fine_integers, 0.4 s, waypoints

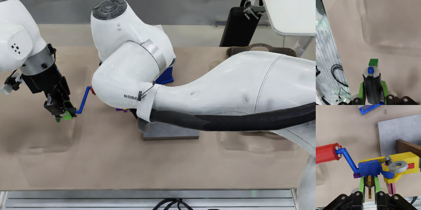R 409 73 172, 1 -2 -100, -12 -99 2, 19. L 380 250 146, -32 -25 -91, 94 3 -34, 30. Camera -13 -7 858, 51 -2 -86, -1 -100 2
40901,7334,17174,31177,-1899,162,1882,38012,25011,14601,-20444,-22072,6330,3035

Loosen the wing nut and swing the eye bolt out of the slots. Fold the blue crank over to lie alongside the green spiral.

40825,7199,17291,29806,9187,52,26,38043,25029,14602,-20443,-22071,6331,5
